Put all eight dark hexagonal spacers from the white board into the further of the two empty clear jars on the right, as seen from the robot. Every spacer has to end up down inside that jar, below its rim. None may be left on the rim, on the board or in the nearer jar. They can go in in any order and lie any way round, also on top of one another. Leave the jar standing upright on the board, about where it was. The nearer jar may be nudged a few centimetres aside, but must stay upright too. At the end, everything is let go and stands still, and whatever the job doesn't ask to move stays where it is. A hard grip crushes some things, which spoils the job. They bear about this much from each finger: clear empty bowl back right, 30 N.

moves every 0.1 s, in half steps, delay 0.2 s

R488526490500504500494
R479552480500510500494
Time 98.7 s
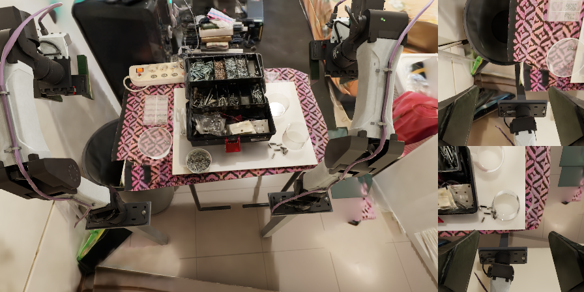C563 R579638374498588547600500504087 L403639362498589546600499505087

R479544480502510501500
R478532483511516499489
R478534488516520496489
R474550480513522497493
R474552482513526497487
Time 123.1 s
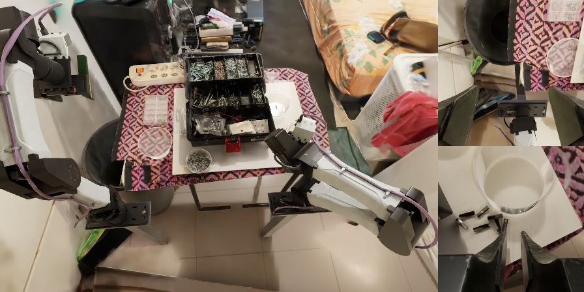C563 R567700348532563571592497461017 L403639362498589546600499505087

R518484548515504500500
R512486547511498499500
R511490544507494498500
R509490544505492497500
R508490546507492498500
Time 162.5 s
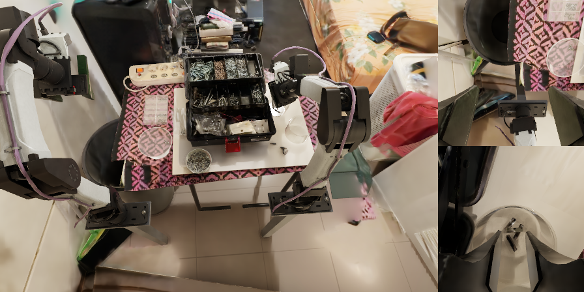C563 R559702403473582550589502545029 L403639362498589546600499505087

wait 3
R508470486
R514438473500504500500
R514412442502516501500
R517388416504528501500
R514408398504536501500
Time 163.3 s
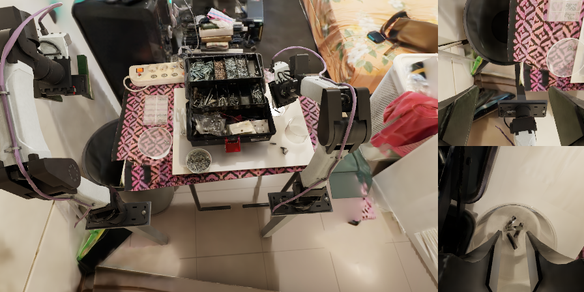C563 R560700402473582551589501545029 L403639362498589546600499505087

R506448388497540503500
R500482386491540504500
R496492387491542504500
R498486394495544505500
R504482397497544503500
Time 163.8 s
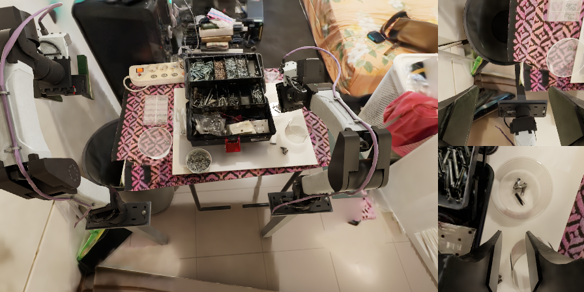C563 R561686385483578560596499529029 L403639362498589546600499505087

R511486399497544503505
R517494395498544501505
R524498392496544501500
R525530411496538501500
R526558435494532500500
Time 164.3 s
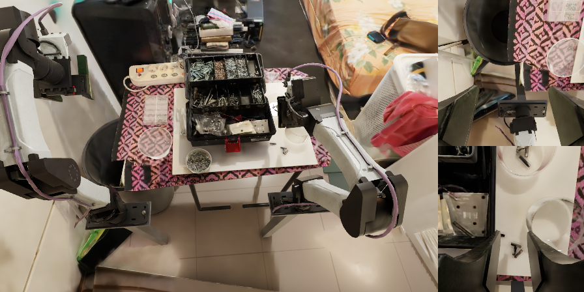C563 R559683368494576564599500510033 L403639362498589546600499505087

R526578451492526498500
R516550471496518499500
R508528494506514502500
R501516511512510503500
R501520511512508503500
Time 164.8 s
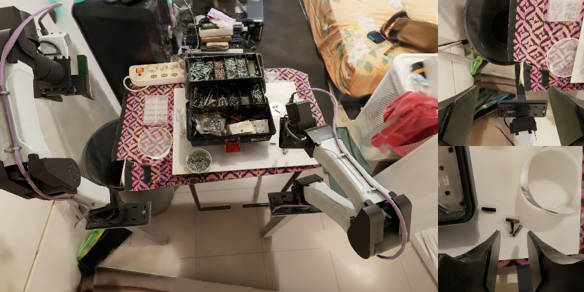C563 R563695355503581559600498497033 L403639362498589546600499505087

R499516512512506503500
R498510514512506503500
R498504514512506503500
R498504514512506503500
R499506512510506503500
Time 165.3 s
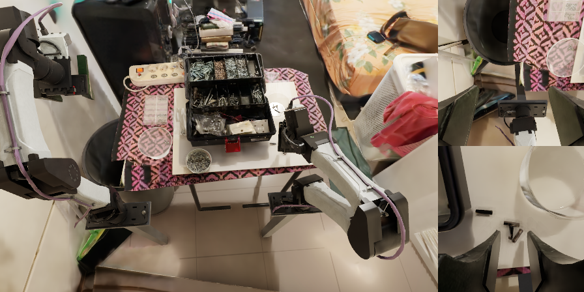C563 R563701355504580559600498496033 L403639362498589546600499505087

R499506510508506502500
R499504510508506502500
R497498510508506502500
R497494510508506502500
R499490510508506502500
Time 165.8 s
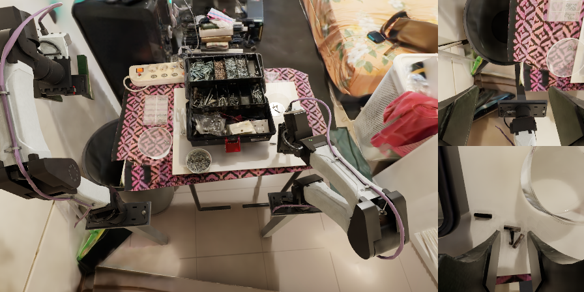C563 R563704356504579561600499496033 L403639362498589546600499505087

R500492508506506502500
R500492506506506502500
R501492504506506502500
R501494504503506503500
hold
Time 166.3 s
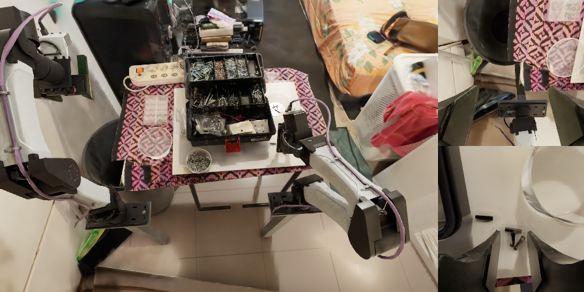C563 R563704356504578562600499495033 L403639362498589546600499505087

hold
hold
hold
R501504502
R501510502
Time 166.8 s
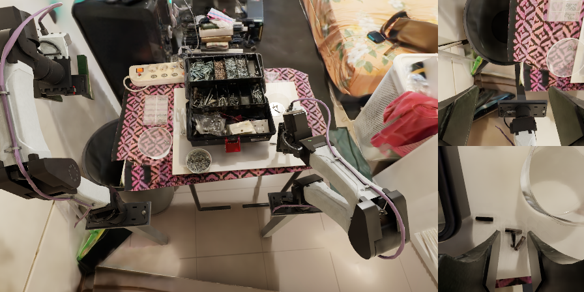C563 R563704356504578563600500493033 L403639362498589546600499505087

R499516504
R499516502502500501500
R500516500
R502516499
R502512499
R500506500
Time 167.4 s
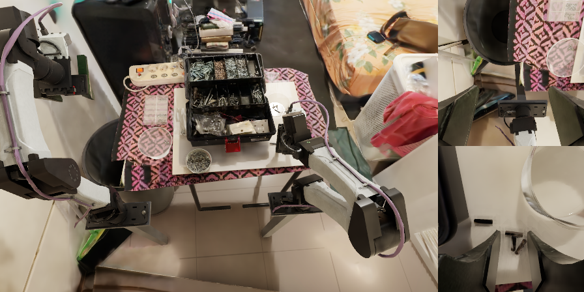C563 R563706357504577563600501493033 L403639362498589546600499505087

hold
hold
hold
hold
hold
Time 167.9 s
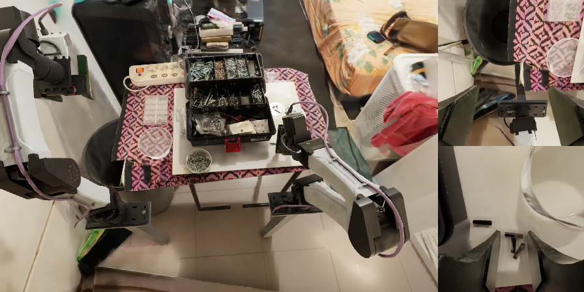C563 R563707357504577564600501492033 L403639362498589546600499505087

hold
R501502498500500500466
R501502498500500500466
R501502498498500499480
R501502498498500499480
R501502498498500499480
R500490500
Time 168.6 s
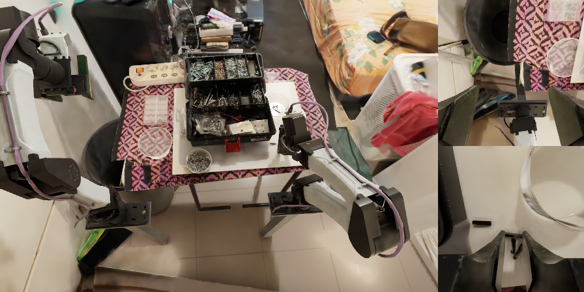C563 R563707357504577564600501492021 L403639362498589546600499505087

R499480502
R499458502
R499436502
R499414502
R501404496
R503432488
R505466481492500498490
R506492479490500497490
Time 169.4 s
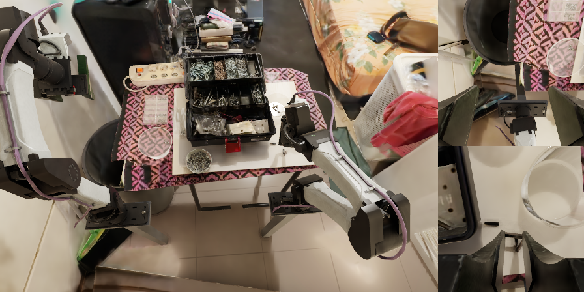C563 R562695360504575566600502492021 L403639362498589546600499505087

R505494483492500498490
R503490490
R502488494
R501486496
R500488500
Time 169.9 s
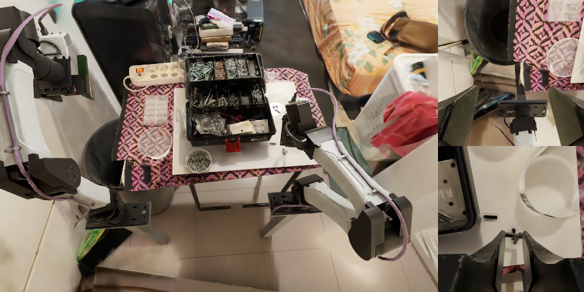C563 R563694357505578563600500492021 L403639362498589546600499505087

R500492500
hold
hold
hold
hold
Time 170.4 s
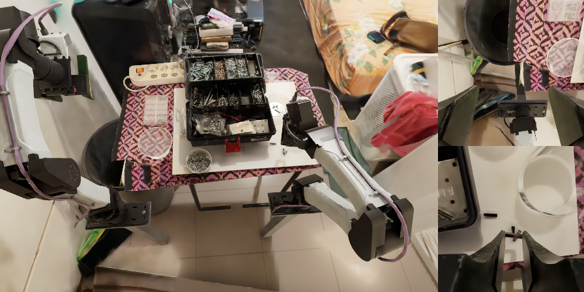C563 R563692357505578562600500492021 L403639362498589546600499505087

R494490529500492500490
R488482559498486501490
R481476578498478501490
R481486592498470501490
R481486599499464502490
R483482605503460503490
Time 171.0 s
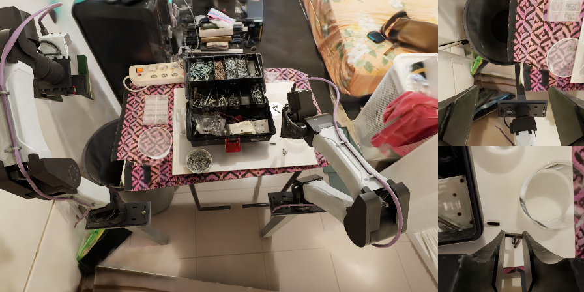C563 R562690363503581559600499495021 L403639362498589546600499505087

R483484583505466504490
R484490579505464504490
R488494582501462502490
R491494599499460502490
R491498576501468502490
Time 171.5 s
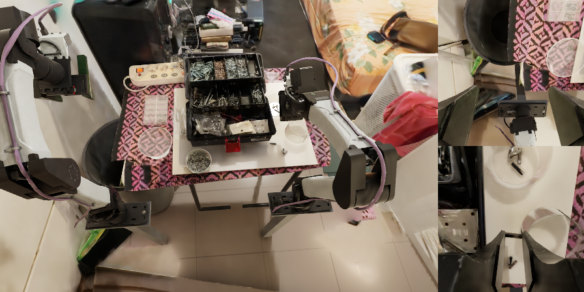C563 R562687378494583556599500511021 L403639362498589546600499505087

R489514570501468502490
R489530570499466502490
R492538583498466501490
R492532566502472501490
R491534547506480502490
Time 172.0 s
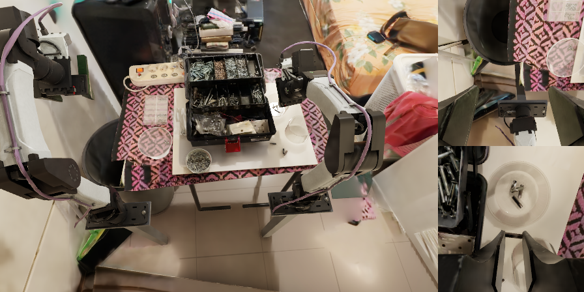C563 R561688393486585551596500526021 L403639362498589546600499505087

R491538533507484504490
R491546531505488504490
R491552525503490503490
R493550517501492502490
R492548512501492504490
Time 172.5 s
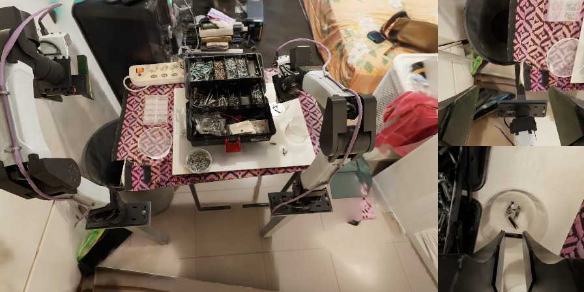C563 R561693400483584551594499533021 L403639362498589546600499505087

R493548509499492504490
R494550507499492504490
R493550504499492504490
R493550502497492503490
R493544502499492502490
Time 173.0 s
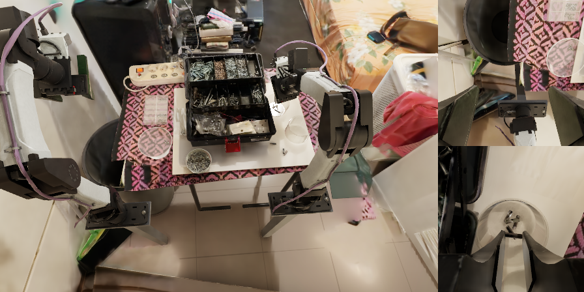C563 R560696402482584552594499534021 L403639362498589546600499505087

R494538500499492502490
R494534498498492501514
R494532498497492503509
R495532496497492503506
R495532496497492503500
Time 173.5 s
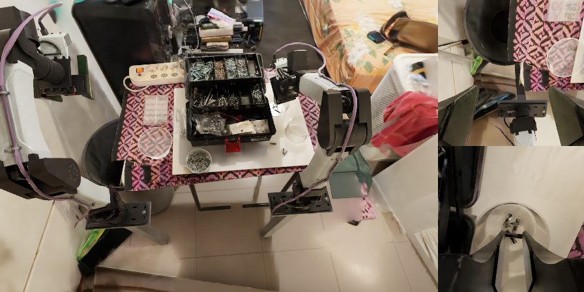C563 R560698403482584552594499534026 L403639362498589546600499505087

R495528495498494501500
R499518498
R499506502
hold
hold
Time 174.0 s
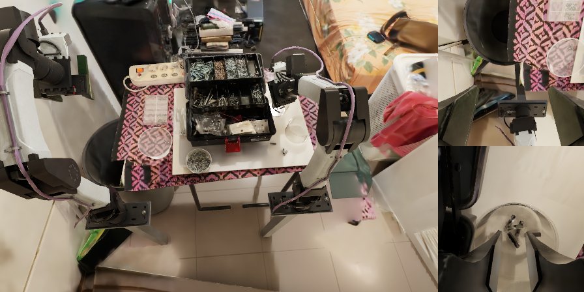C563 R559702402480584550593500537029 L403639362498589546600499505087

hold
R503502497
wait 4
R504470487
R509438474498498499500
R512410443496486499500
R509380422496474499500
R498396408497466497500
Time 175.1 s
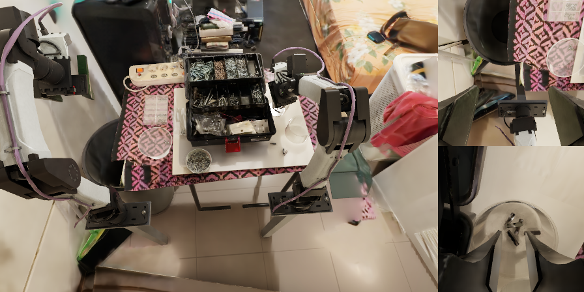C563 R560701401480585548593501537029 L403639362498589546600499505087

R488432399495464496500
R485470388488462497500
R484496379485462496500
R484502377485462496500
R484498384487462494500
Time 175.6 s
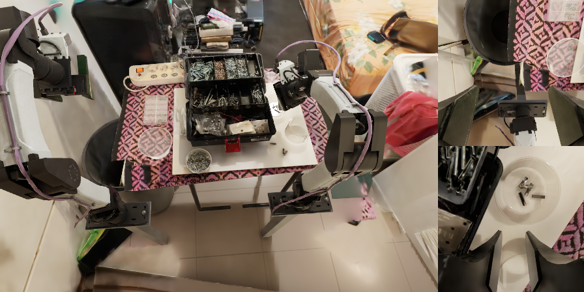C563 R561688387473585545585499553029 L403639362498589546600499505087

R490492387489462495505
R494492386489462495505
R497494383489460495500
R503512385489462495500
R507528392489464495500
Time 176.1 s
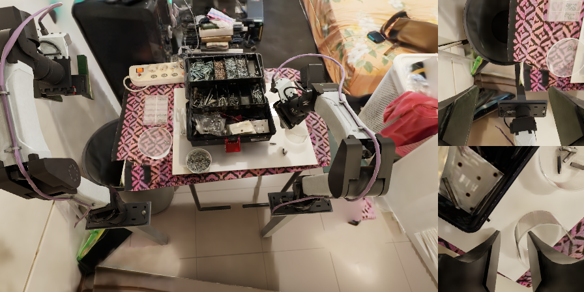C563 R561688369469588535572498569033 L403639362498589546600499505087

R511536401489468495500
R507522431490476497500
R502522455494484498500
R497526472496490501500
R496532476498494501500
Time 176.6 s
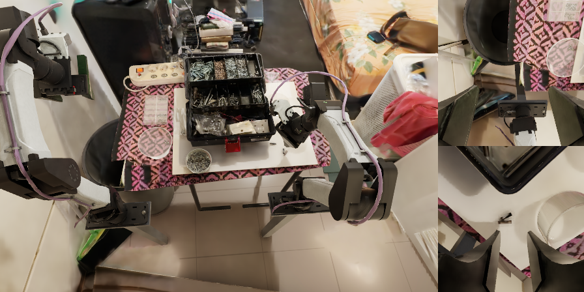C563 R563694354467591526559499581033 L403639362498589546600499505087

R497524487
R496516499504496501500
R497510503506496502500
R495510503
R496512499
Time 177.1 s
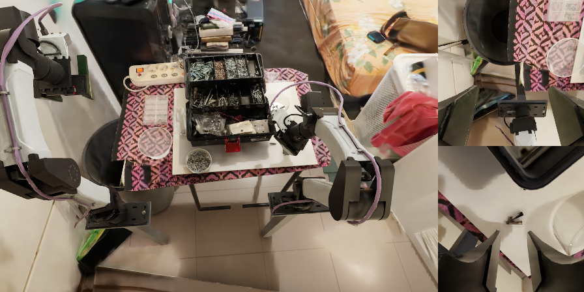C563 R563701350467592521556502583033 L403639362498589546600499505087

R497514497
R496512499
R496506499
R496500499
R497496497
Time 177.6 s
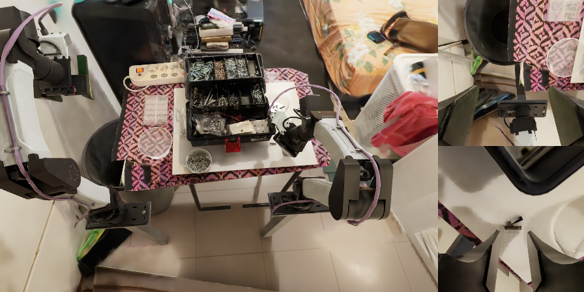C563 R563704350467592522556500583033 L403639362498589546600499505087

R495496496
R495496495
R495496495
R497498495
R497498495
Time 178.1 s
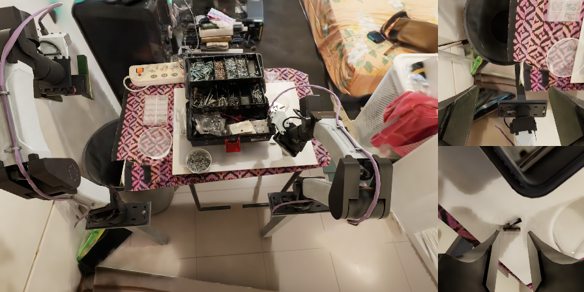C563 R563704351466591523556500583033 L403639362498589546600499505087

R499498496
R499498496
R499498496
hold
hold
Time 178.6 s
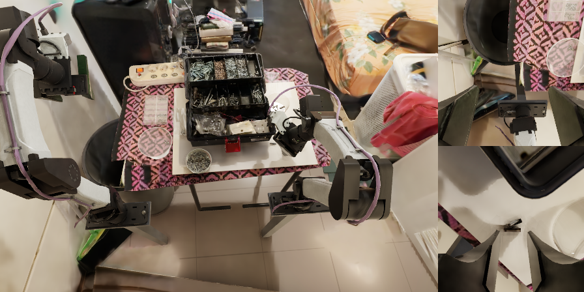C563 R563704351465591523555500583033 L403639362498589546600499505087

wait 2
R502502494
R503504490496500501500
R503508490
R502514492
R502518494
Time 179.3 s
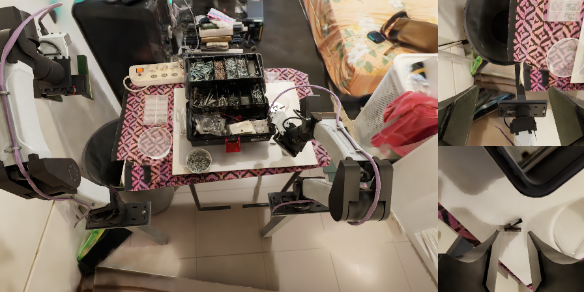C563 R563704351465591523555500584033 L403639362498589546600499505087

R502514499
R503514505
R502516507
R502514509
R503508513
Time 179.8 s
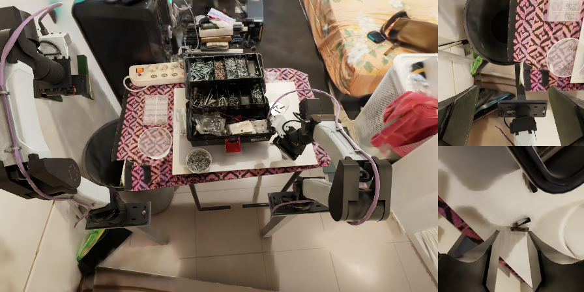C563 R563707348465592520555503584033 L403639362498589546600499505087

R503506513
R503506511
R503506511
R503506511
R504506509
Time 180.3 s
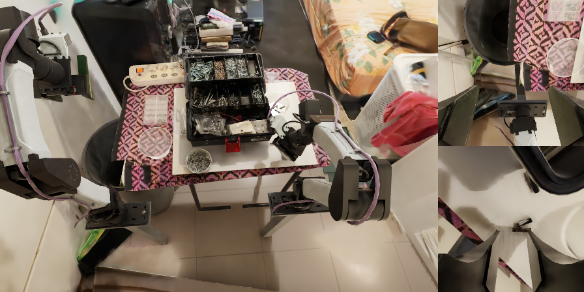C563 R563707348465591520555503584033 L403639362498589546600499505087

R502506507
R503504503
R502504499
R503502497
R503504497
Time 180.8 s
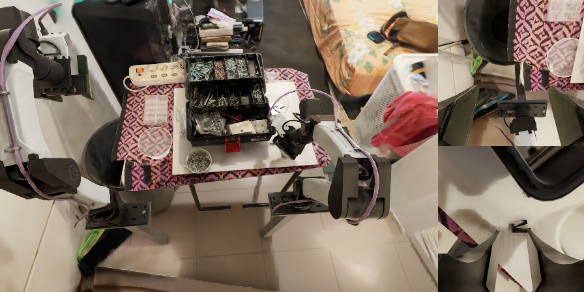C563 R563707350464591522555501584033 L403639362498589546600499505087

R503504497
R503502497
R503502497
R503502497
R503502497
R503502497
R503502497501500498466
R503502497499500498466
R500502494498500499483
R498500491
R498500491
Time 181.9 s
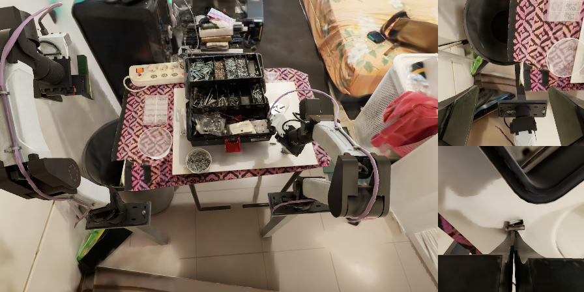C563 R563708351465591523555499584000 L403639362498589546600499505087

R498500491
R498490491
R498480491
R498458491
R498436491
R499406498
R497388503
R497414497
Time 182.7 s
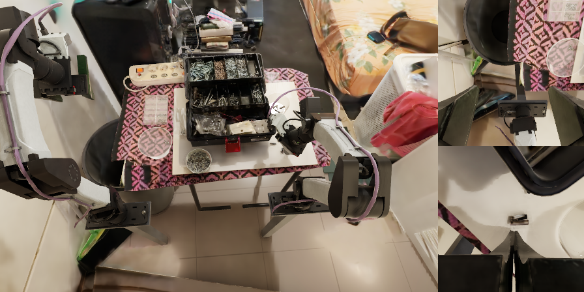C563 R563705350465592521555502584000 L403639362498589546600499505087

R497448487
R497474481
R497476489
R497474495
R498474499
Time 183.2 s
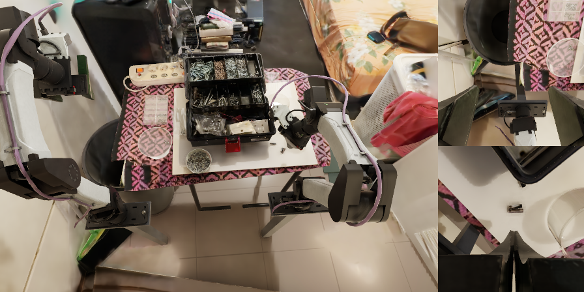C563 R563695350465592521555502584000 L403639362498589546600499505087

R497476503
R497482503
R498492501
hold
hold
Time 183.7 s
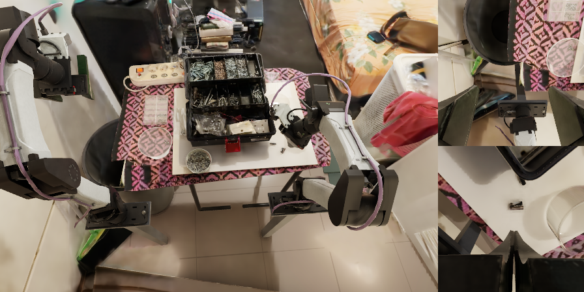C563 R563693350465591522555501584000 L403639362498589546600499505087

R497498503
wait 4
R494518507502500501515
R493534510502500501515
R491538510500500500513
R491546510500502500520
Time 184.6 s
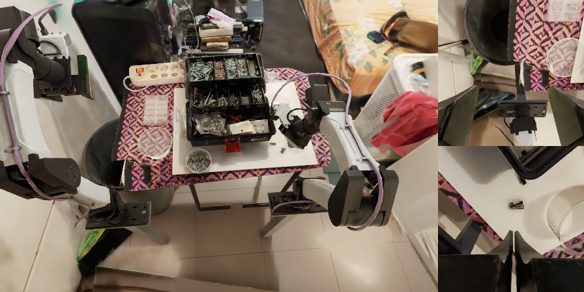C563 R563693350465591522555501584008 L403639362498589546600499505087

R490546512500500500519
R492544512500502500511
R494540513
R495538511
R495536509
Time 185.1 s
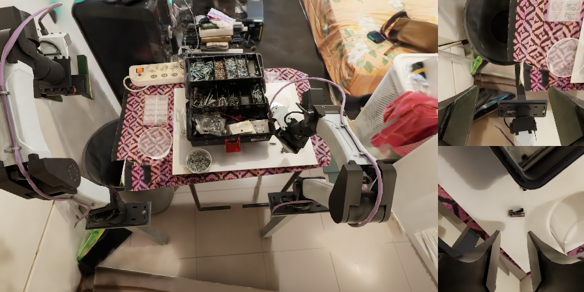C563 R562698351465591522555501583033 L403639362498589546600499505087

R494538507
R494536507
R495530505
R497524503
R498522501
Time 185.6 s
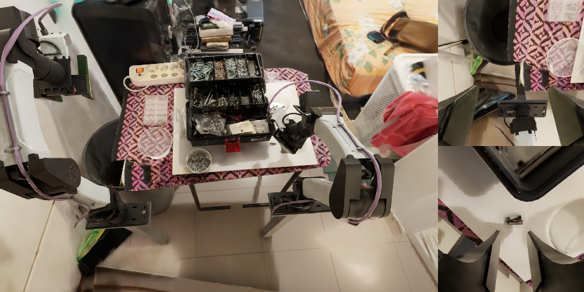C563 R562701352465591522556501583033 L403639362498589546600499505087

R498522499
R499522498
R499522496
R499518496
R500508500
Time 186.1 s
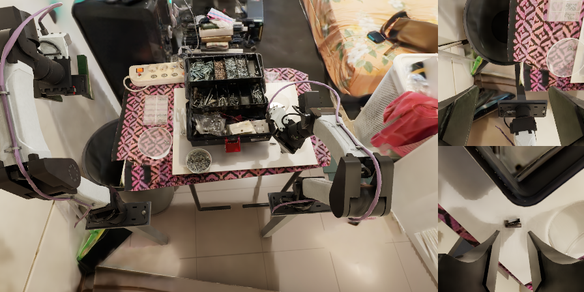C563 R561702352465591523556501583033 L403639362498589546600499505087

R501504502
R503502503
hold
hold
hold
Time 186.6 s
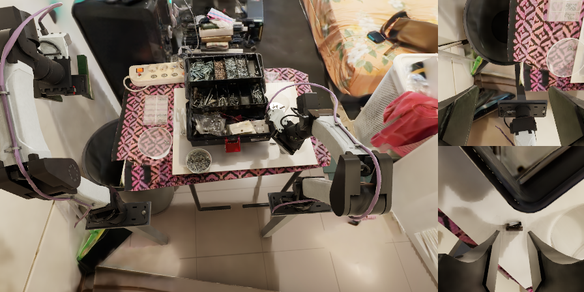C563 R561704353465591522556501583033 L403639362498589546600499505087

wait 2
R501506496
R503512497
R502516499
R503512503
R503512505
R502514507
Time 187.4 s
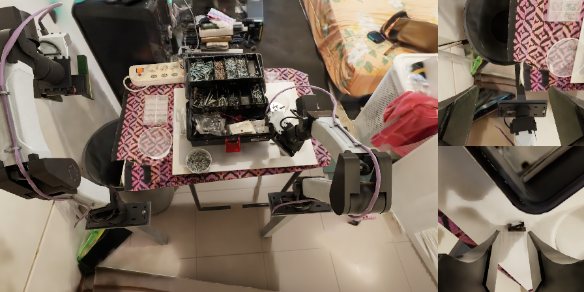C563 R561706351465591521556502583033 L403639362498589546600499505087

R503510505
R502504507
R500502506
R500502506
R502502507
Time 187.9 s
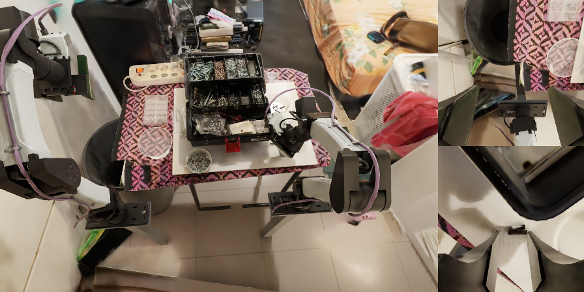C563 R561708351465592521556502583033 L403639362498589546600499505087

R502502507
R502502507
R500502506
R502502507
R502502507
R502502507
R500502506
R502502507
R502502507502498501466
R502502507502498501466
R501502502502498501479
R501502502502498501479
R501502502502498501479
R499492502
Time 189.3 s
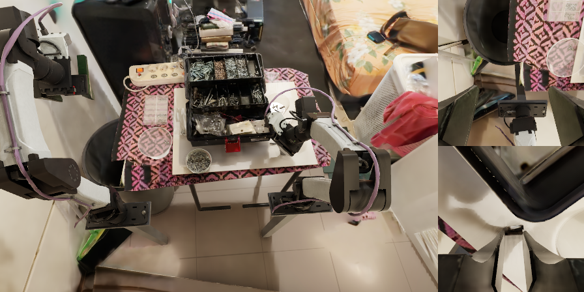C563 R561708352466591521556501583022 L403639362498589546600499505087

R500482500
R500460500
R500436500
R501408502
R501394496
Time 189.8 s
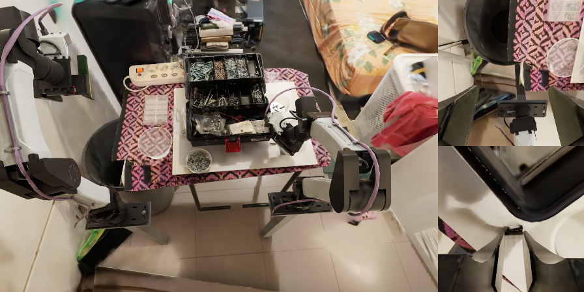C563 R561707353465591522555501583022 L403639362498589546600499505087

R500422485
R501454475494500500490
R502480471490500499490
R500482477494500500490
R500480485
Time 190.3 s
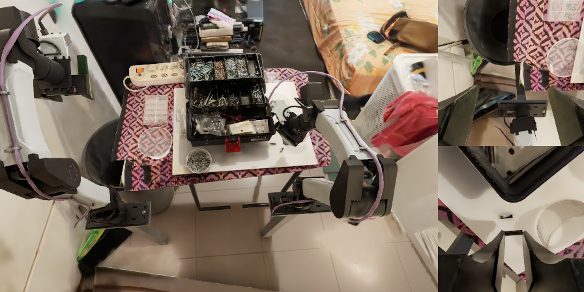C563 R561695355465591524555499583022 L403639362498589546600499505087

R501480490
R500480492
R501486496
R501492496
hold
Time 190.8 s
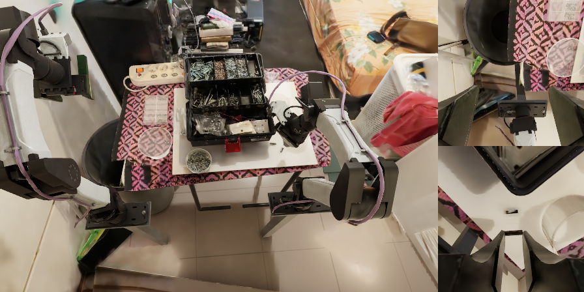C563 R561693353465591523555500583022 L403639362498589546600499505087

hold
hold
R499498504
R499500504
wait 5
R500488531500514500490
R500478560502526501490
R500478560500530500490
